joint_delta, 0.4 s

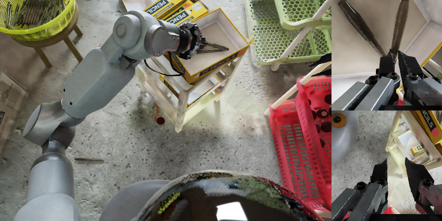R joints -80 -47 34 82 83 26 -82, 433 -280 699, -5 63 -78, 97 23 12, 22. L joints 7 -66 6 -107 -149 -34 -82, 550 -32 592, 46 -55 -70, 78 -13 61, 8. Camera 115 38 1232, 32 3 -95, 11 -99 0

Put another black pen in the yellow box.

R500500500500500500500501 L500501500498499499500515
